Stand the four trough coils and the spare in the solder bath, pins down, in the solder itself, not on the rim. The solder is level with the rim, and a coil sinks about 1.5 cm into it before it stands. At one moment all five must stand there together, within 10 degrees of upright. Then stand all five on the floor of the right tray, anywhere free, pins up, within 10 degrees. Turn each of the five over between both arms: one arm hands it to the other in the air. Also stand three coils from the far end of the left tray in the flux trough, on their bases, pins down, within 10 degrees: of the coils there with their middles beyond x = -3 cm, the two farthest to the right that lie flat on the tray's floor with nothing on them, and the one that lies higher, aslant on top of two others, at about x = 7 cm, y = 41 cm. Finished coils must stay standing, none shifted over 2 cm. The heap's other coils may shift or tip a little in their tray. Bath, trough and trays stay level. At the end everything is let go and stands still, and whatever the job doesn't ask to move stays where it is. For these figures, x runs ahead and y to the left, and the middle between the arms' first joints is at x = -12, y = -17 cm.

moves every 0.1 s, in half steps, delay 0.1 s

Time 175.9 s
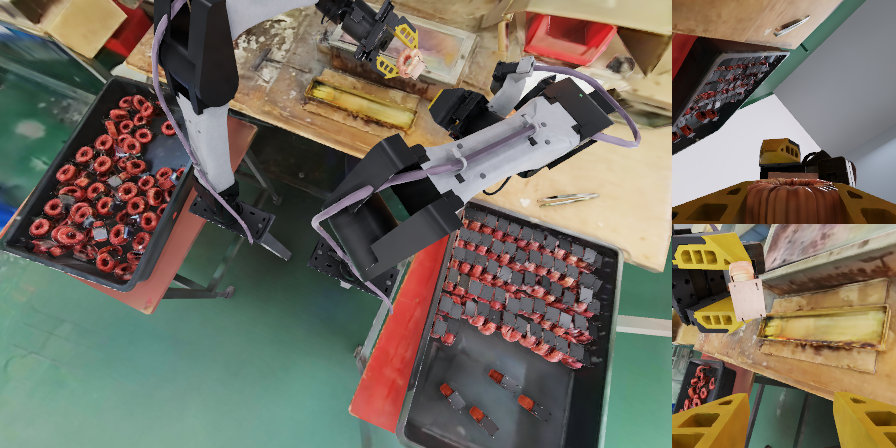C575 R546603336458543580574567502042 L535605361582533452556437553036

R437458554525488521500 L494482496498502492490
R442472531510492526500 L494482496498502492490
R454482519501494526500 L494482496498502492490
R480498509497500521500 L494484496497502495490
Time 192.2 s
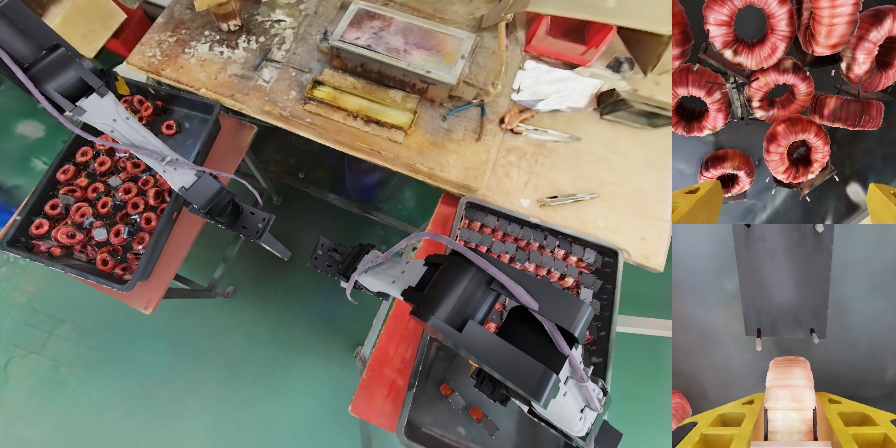C575 R578664216502600500438501421022 L352661382510595530471474592071

R481516516505500506490 L512506512505500496500
R483516515505500506490 L512504512505502496500
R483516515505500506490 L512504512505502496500
R483516515505500506490 L514504511505502496500
R483516515505500506490 L514504511505502496500
R483516515505500506490 L514504511505502496500
R483516515505500506490 L514504511505502496500
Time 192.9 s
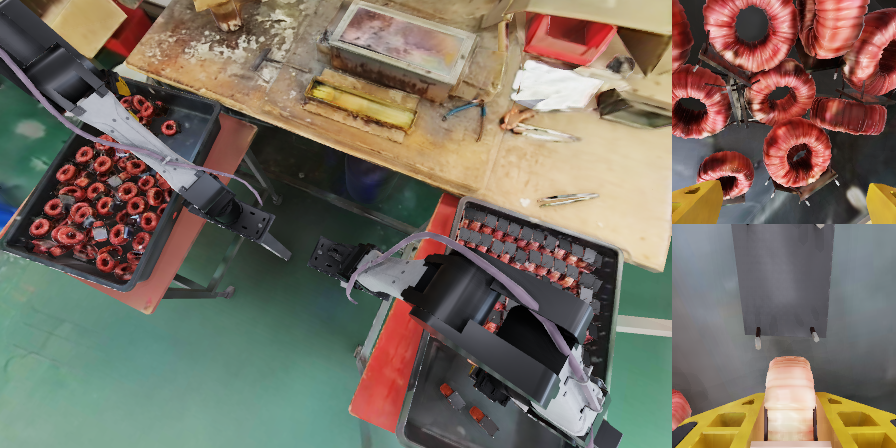C575 R577664217501600500438501421022 L352662383510595530470474592071

R487512510 L516504510505502496500
R494506505 L515504508
R495502504 L515506504
R495502504 L514506502
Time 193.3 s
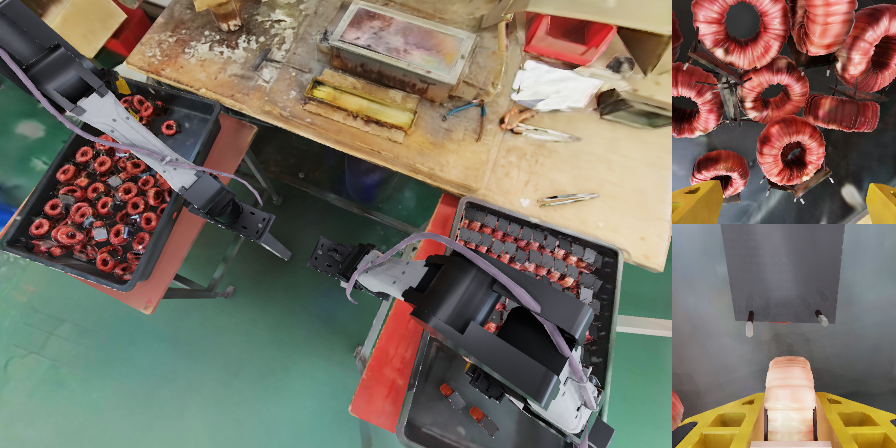C575 R576666218499600502438501421022 L352662383510594532470473591071

R497502503 L514506502
R497502503 L514506502
R497502503 L514506502
R497502503 L510504502
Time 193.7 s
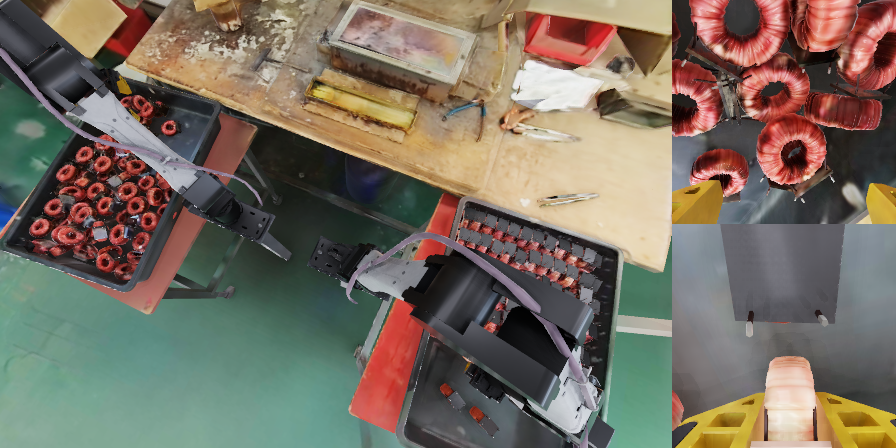C575 R576666218499600502438501421022 L353662384511594532470473592071

R497502503 L505502502
R497502503
R497502503
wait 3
R500500500500500500521 L503512505497498503500
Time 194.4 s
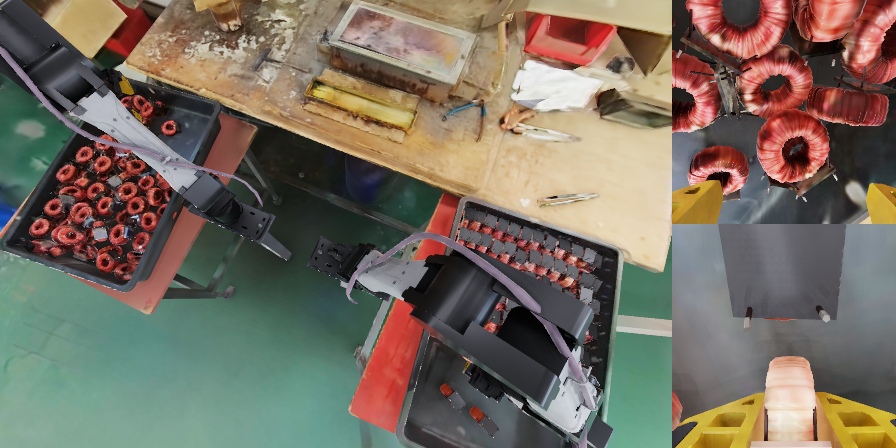C575 R576666218499600502438501421022 L354662384512594532470473592071

R500500500500500500521 L505526511494494505500
R500500500500500500517 L508540512492494506500
L506552508487492506500
R500486500 L501552497486492504500
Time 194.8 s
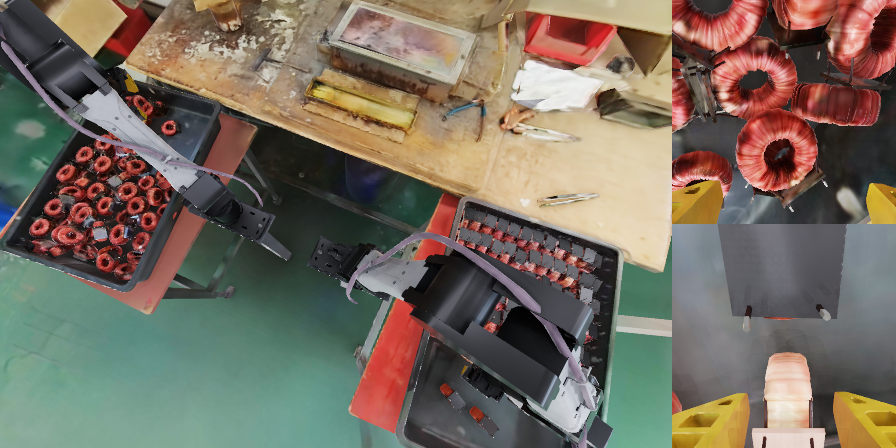C575 R576666218499600502438501421042 L356665388509594533471471591071

R500474500 L498546492487494501500
R505444497 L495528489490496502500
R515414489495500494500 L493518490493496503500
R529374482490498487500 L493514490493498503500
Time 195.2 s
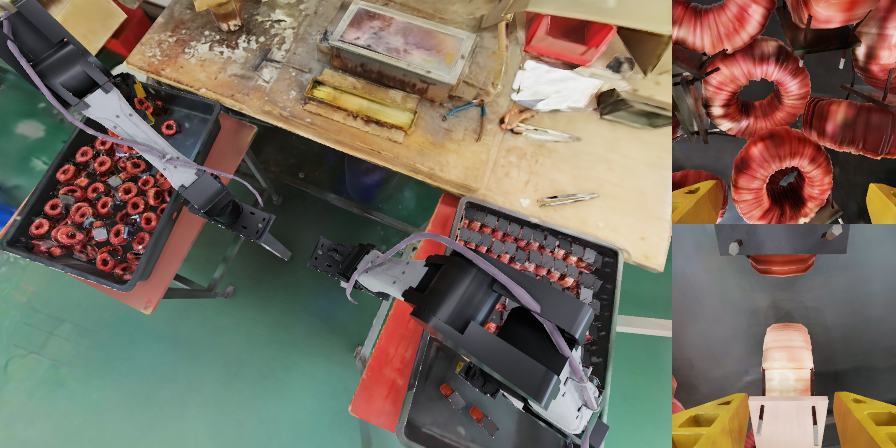C575 R573665220494600506438501421042 L357670388509595531469473591071

R534346482488498484500 L494514492493498503500
R544344508484488479500 L494512492493498503500
R549356535482480475500 L494512492493498503500
R553386586483464473500 L494512492495500503500
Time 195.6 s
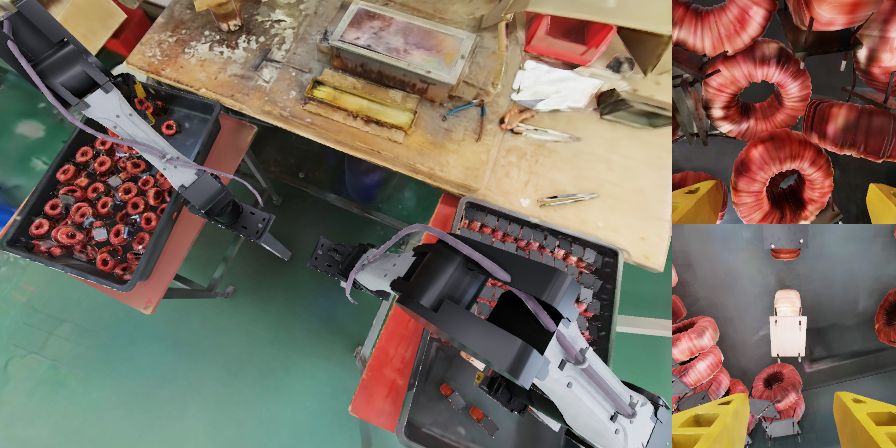C575 R574645221495600504440501420042 L357671388509595531468474591071

R557408619483454468500 L494512492495500503500
R546428646484446466500 L494512492495500503500
R528448659487444467500 L494512492495500503500
R508458664491442467500 L494512492495500503500
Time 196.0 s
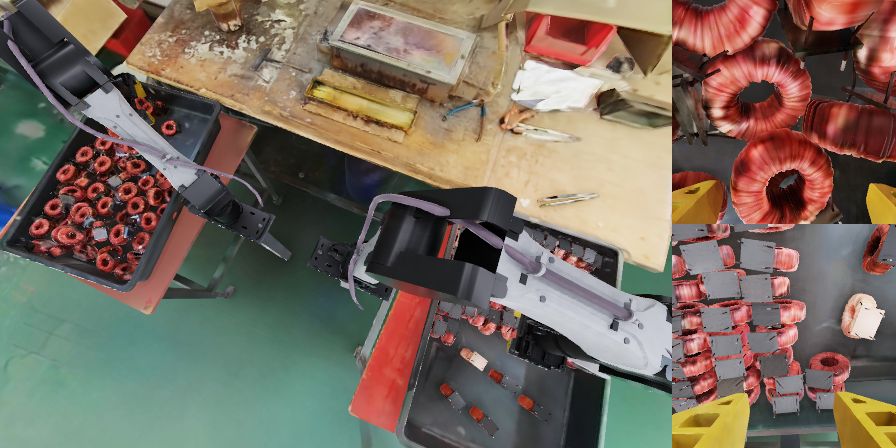C575 R582632237508600497460501409042 L357671388509595531468474591071

R493462664493442466500 L493512490495500503500
R479464660497440466500 L494510492495498503500
R469466657502440466500 L495506494
R475462655507438472500 L496504495
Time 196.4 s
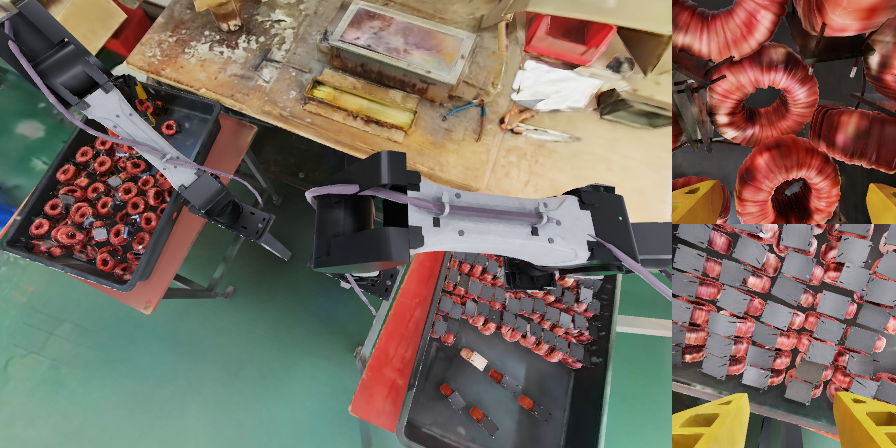C575 R581628266526597500494501400042 L356672388509595529468475591071

R483456653511436477500 L496504495
R498446657517432485500 L497504495
R505434663520430491500 L497504495
R507422673523426492500 L497504495
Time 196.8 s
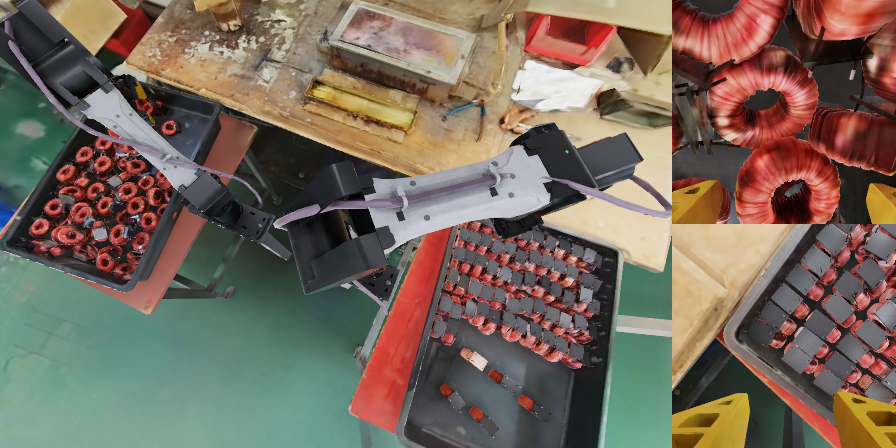C575 R578623293533593516533504406042 L356672388508595529468475591071

R495426679522424496500 L496502495
R477430678523422498500 L496502495
R464432680526422499500 L497502497
R447436675526424499500 L498502496
